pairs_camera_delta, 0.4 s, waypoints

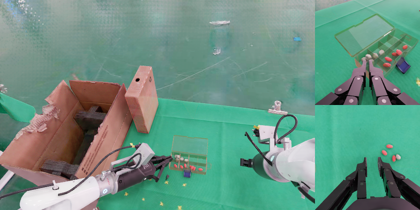R 331 208 668, 20 28 94, 97 9 -23, 22. L 45 206 729, 76 -9 65, 57 57 -59, 4. Camera 725, -12 -65 -75

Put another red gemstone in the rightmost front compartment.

R: position x=+34 y=+3 z=+7 rotation rx=-1.3 ry=+3.1 rz=+4.7 grip=-1 | L: position x=-1 y=+7 z=+2 rotation rx=-0.4 ry=-0.3 rz=+0.7 grip=-1
